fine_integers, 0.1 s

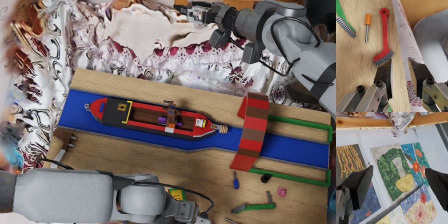R 761 31 478, 58 71 -39, -54 70 47, 67. L 233 -27 218, -11 -46 -88, -97 26 -1, 21. Camera 106 59 1290, 40 1 -92, 3 -100 0
76142,3125,47774,-3670,20583,8990,6734,23324,-2682,21840,16538,-21639,4290,2086

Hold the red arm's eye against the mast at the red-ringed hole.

76858,1964,49144,-2745,20442,9162,6942,23425,-4709,20426,16517,-21714,4208,2112
